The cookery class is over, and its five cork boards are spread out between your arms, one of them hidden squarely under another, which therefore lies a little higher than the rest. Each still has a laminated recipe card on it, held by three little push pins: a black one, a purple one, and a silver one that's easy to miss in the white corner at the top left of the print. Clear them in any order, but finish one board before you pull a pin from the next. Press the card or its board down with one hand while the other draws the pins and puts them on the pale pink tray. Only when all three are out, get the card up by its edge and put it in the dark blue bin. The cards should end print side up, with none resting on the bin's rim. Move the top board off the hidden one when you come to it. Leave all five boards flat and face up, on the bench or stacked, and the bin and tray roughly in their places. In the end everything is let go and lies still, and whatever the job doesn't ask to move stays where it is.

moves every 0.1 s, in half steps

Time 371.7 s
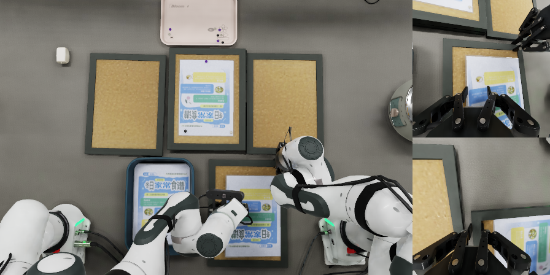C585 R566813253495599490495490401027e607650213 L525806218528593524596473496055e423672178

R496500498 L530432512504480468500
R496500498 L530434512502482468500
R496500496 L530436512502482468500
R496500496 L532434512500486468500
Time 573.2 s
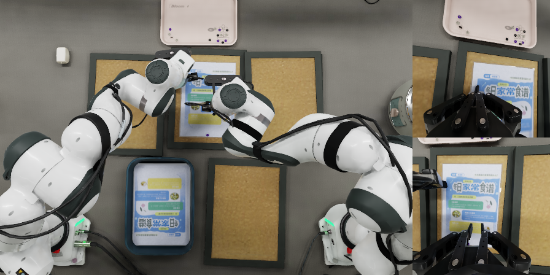C585 R509799302493599508600507503026e594667241 L479813335517596521598481508000e414681245

R470490438494506492500 L500516496
R468492436492508492500 L500516496
R464494428492508492500 L500516496
R468494444494508492500 L500516496
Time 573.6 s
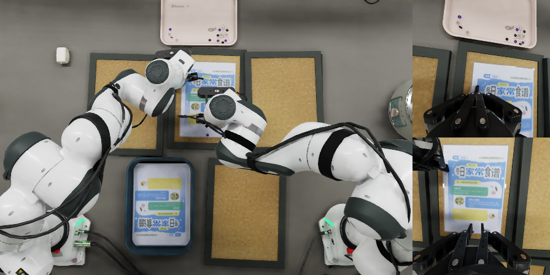C585 R505800290496600503600504503026e592667238 L479813335517596521598481508000e414681245

R470506450494506492500 L500516496
R474516460496506494500 L500516496
R474522466496508494500 L500516496
R478522480496508496500 L500516496
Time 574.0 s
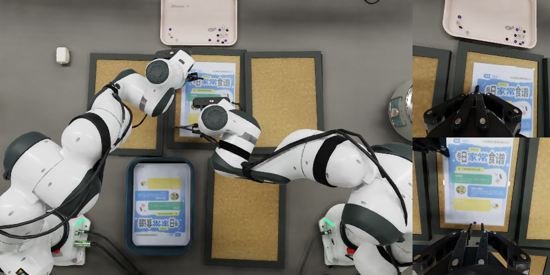C585 R503801282499600501600501503026e590667236 L479813335517596521598481508000e414681245

R480530490496508496500 L500516496
R482534502498508498500 L500516496
R482534508498508498500 L500516496
R480532510500508498500 L500516496
